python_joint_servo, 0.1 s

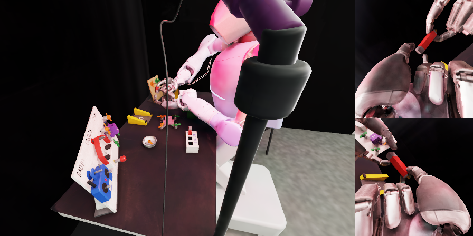R joints 96 -54 -30 106 44 -17 18, 504 -92 208, 51 84 18, -32 -1 95, 13, tips -47 -78 196, -45 -99 196, -28 -75 101, -8 -76 93, 11 -84 84. L joints 19 -11 45 100 -19 -46 11, 482 -35 201, 73 -56 41, 47 -4 -88, 36, tips -50 73 196, -48 119 196, -28 79 96, -7 80 91, 13 87 82. Camera 236 816 597, 12 -82 -55, -99 -15 0
right.servo_j([1.671, -0.946, -0.519, 1.858, 0.772, -0.299, 0.313])
right.gripper.move(0.013)
right.move_thumb(-0.047, -0.078, 0.196)
right.move_index(-0.045, -0.099, 0.196)
right.move_middle(-0.028, -0.075, 0.101)
right.move_ring(-0.008, -0.076, 0.093)
right.move_little(0.011, -0.084, 0.084)
left.servo_j([0.338, -0.186, 0.788, 1.747, -0.340, -0.797, 0.192])
left.gripper.move(0.036)
left.move_thumb(-0.050, 0.073, 0.196)
left.move_index(-0.048, 0.119, 0.196)
left.move_middle(-0.028, 0.079, 0.096)
left.move_ring(-0.007, 0.080, 0.091)
left.move_little(0.013, 0.087, 0.082)

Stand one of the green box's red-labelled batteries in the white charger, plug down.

right.gripper.move(0.006)
right.move_middle(-0.028, -0.074, 0.101)
left.servo_j([0.347, -0.180, 0.787, 1.740, -0.340, -0.801, 0.188])
left.move_index(-0.049, 0.119, 0.196)
